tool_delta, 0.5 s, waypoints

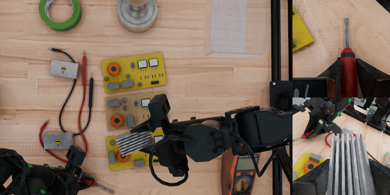R 3 535 -81, -86 48 -16, -33 -29 90, 44. L -146 685 -225, 68 66 -31, -43 1 -90, 17. Camera 704, 4 100 3, 100 -4 0

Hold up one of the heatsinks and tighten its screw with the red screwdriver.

R499498508499498509456 L495500504499501499513
